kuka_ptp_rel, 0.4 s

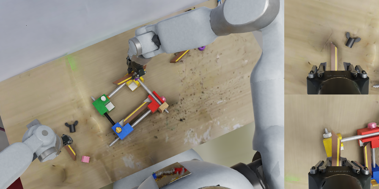R joints 31 73 -111 86 -114 21 27, 462 -56 116, -2 24 -97, -100 -7 0, 24. L joints -27 -28 113 -109 -149 14 -43, 314 303 75, 0 0 -100, 23 -97 0, 50. Camera 145 41 1239, 20 -9 -98, -42 -91 0

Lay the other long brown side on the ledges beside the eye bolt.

R: PTP_REL {A1 -2.25, A2 4.27, A3 1.13, A4 -0.55, A5 -3.89, A6 -1.39, A7 0.64}
R: GRIP(0.0)
L: GRIP(49.9)
